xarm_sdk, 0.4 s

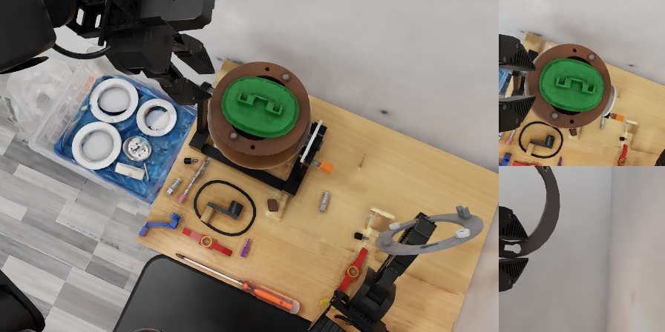R 383 -225 200, 86 -11 50, 47 -17 -86, 23. L 427 174 278, 19 -35 -92, -95 -31 -7, 33. Camera 211 -4 884, 21 9 -97, 42 -91 0
right.set_servo_cartesian([383.2, -225.1, 199.8, -60.1, -5.5, -100.5])
right.set_gripper_position(183)
left.set_servo_cartesian([426.8, 173.8, 277.6, -175.4, -22.7, -73.7])
left.set_gripper_position(258)

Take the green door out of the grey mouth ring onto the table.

right.set_servo_cartesian([383.2, -225.1, 199.9, -60.0, -5.4, -100.5])
right.set_gripper_position(0)
left.set_servo_cartesian([446.1, 138.9, 267.3, -178.6, -17.2, -82.1])
left.set_gripper_position(249)
